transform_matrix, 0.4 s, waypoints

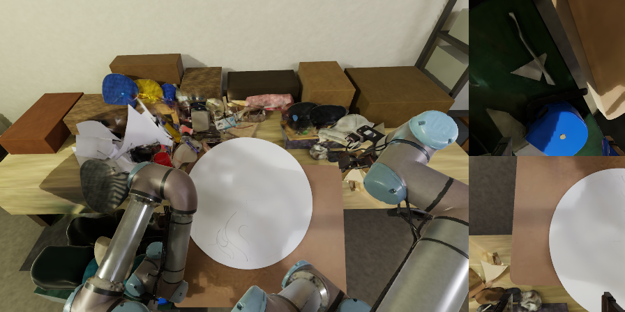R 375 -368 728, 46 2 -89, 1 100 3, 88. L 203 380 48, -28 10 -95, -63 -77 10, 88. Camera -117 -4 1304, 70 2 -72, 0 -100 -3
right matrix: -0.889 0.010 0.457 0.375 0.024 0.999 0.024 -0.368 -0.457 0.032 -0.889 0.728; gripper: 0.088
left matrix: 0.724 -0.630 -0.280 0.203 -0.629 -0.770 0.105 0.380 -0.282 0.101 -0.954 0.048; gripper: 0.088

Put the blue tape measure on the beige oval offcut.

left matrix: 0.729 -0.623 -0.283 0.199 -0.630 -0.773 0.079 0.379 -0.269 0.121 -0.956 0.022
